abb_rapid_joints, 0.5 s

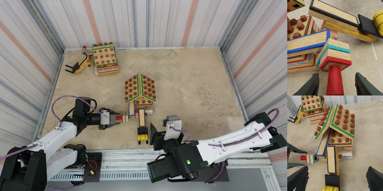R joints 106 73 63 -76 66 101, 94 -68 243, 87 27 -41, 18 -95 -24, 69. L joints -12 61 18 -8 55 66, 185 126 89, 18 -87 -47, -95 -4 -30, 44. Camera -113 -6 845, 49 0 -87, -2 -100 -1
T_ROB_R: MoveAbsJ [106.4,73.3,62.6,-76.1,66.1,101.1], vmax, fine, tool0;
T_ROB_R: g_MoveTo 68.8;
T_ROB_L: MoveAbsJ [-12.3,61.4,17.7,-8.4,54.6,66.0], vmax, fine, tool0;
T_ROB_L: g_MoveTo 44.3;

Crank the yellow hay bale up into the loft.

T_ROB_R: g_MoveTo 69.4;
T_ROB_L: MoveAbsJ [-12.3,61.4,17.6,-7.6,53.6,66.0], vmax, fine, tool0;
T_ROB_L: g_MoveTo 43.4;
